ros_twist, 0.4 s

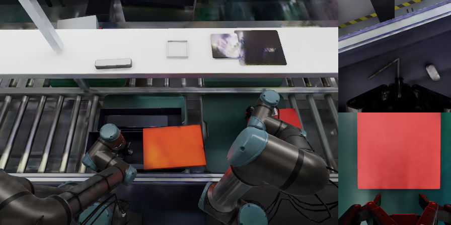R 469 -413 37, 0 0 -100, -100 -5 0, 86. L 321 261 17, 0 0 -100, 32 95 0, 4. Camera -6 0 1153, 45 2 -89, 1 -100 -2

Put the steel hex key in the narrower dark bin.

right_twist: {linear: {x: 0.000, y: 0.000, z: 0.000}, angular: {x: 0.00, y: 0.00, z: 0.00}}
right_gripper: {position: 0.086}
left_twist: {linear: {x: 0.001, y: 0.000, z: 0.050}, angular: {x: 0.00, y: 0.00, z: 0.00}}
left_gripper: {position: 0.000}
